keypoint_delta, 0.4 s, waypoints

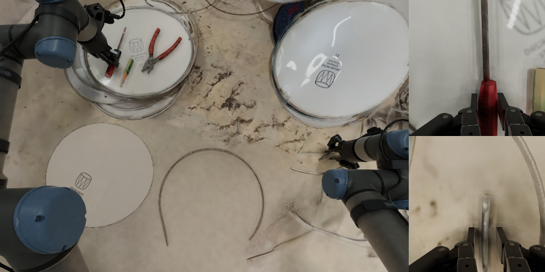R 490 780 58, 0 100 0, 46 -1 -89, 26. L -353 682 396, 0 100 0, 96 0 -28, 23. Camera 794, -1 99 17, 100 1 0

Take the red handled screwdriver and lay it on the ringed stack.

R500499501512501478488501523 L500500500516499496484499505
